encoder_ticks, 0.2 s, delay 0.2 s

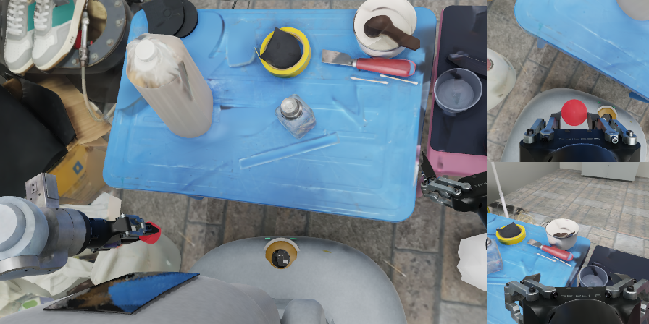R joints -31 -25 -64 136 65 25 19, 302 -341 626, 79 19 -58, 25 -97 4, 103. L joints -9 -6 80 -143 -143 3 -57, 175 195 528, 3 -19 -98, 34 -92 19, 38. Camera 143 -212 1333, 19 26 -95, 1 -96 -26
1692,1763,1316,3599,2791,2335,2261,103,1949,1977,2955,426,415,2086,1399,38

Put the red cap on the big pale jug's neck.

1692,1763,1316,3599,2791,2335,2261,103,2013,1997,3007,480,408,1818,1396,24
